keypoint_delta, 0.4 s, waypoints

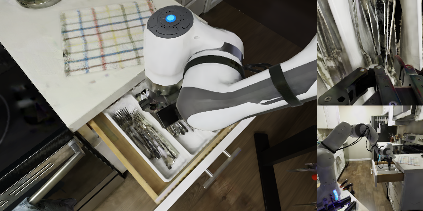R 9 557 277, -3 100 5, -87 0 -49, 22. Camera 429, 0 89 45, 100 0 0

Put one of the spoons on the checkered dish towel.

R501499500482500491519500511
